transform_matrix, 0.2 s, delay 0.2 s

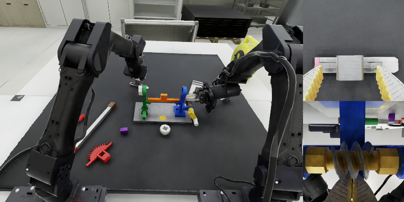R 364 -118 97, -1 96 -28, -100 -1 -1, 0. L 556 108 59, 50 -6 -86, -26 -96 -8, 50. Camera -155 38 522, 76 -1 -65, 2 -100 4
right matrix: 0.007 -1.000 -0.007 0.364 -0.283 -0.008 0.959 -0.118 -0.959 -0.005 -0.283 0.097; gripper: 0.000
left matrix: 0.824 -0.259 0.504 0.556 -0.266 -0.962 -0.060 0.108 0.500 -0.085 -0.862 0.059; gripper: 0.050

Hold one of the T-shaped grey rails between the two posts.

right matrix: 0.007 -1.000 -0.006 0.364 -0.282 -0.008 0.959 -0.119 -0.959 -0.005 -0.282 0.097
left matrix: 0.823 -0.264 0.503 0.564 -0.263 -0.962 -0.074 0.106 0.504 -0.071 -0.861 0.048
